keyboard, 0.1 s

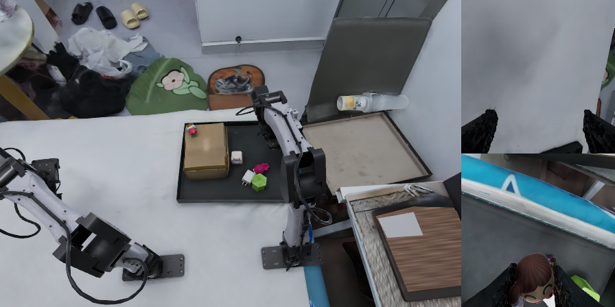R 146 829 492, 28 96 7, 34 -3 -94, 34. L -538 732 309, -21 90 39, -11 -42 90, 78. Camera 959, -2 88 48, 100 2 0

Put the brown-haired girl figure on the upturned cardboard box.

R> a12 f1 w4 q4 x5 L> x1
